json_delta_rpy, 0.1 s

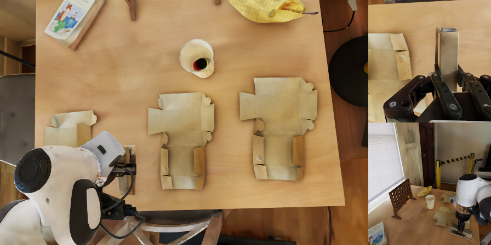R 427 150 91, -3 0 -100, -4 100 0, 30. Camera 459 -200 848, 12 24 -96, 2 -97 -24

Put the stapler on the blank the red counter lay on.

{"arm": {"position": {"x": 2.1, "y": -14.1, "z": 0.0}, "grip": 0.00}}
